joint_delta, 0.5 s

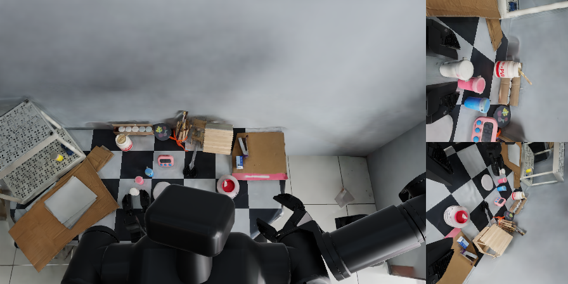R joints 38 -123 52 -141 -27 -42 -39, 169 -200 286, 52 63 -57, 77 -64 0, 82. L joints 33 18 -19 -75 19 -41 26, 255 297 29, 91 25 -33, 27 -96 2, 38. Camera 41 -38 1322, 33 1 -95, 0 -100 -1

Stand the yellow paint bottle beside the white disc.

L585554481367485527572506
